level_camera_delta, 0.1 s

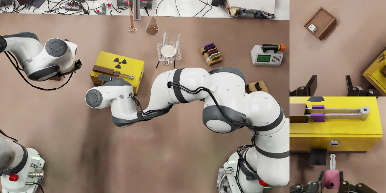R -127 1072 527, 12 88 45, 97 0 -25, 25. L -347 965 594, -17 94 29, 86 0 51, 51. Camera 1184, 2 90 44, 100 -2 0

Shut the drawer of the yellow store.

R502502502499501500475 L500500500500500500499
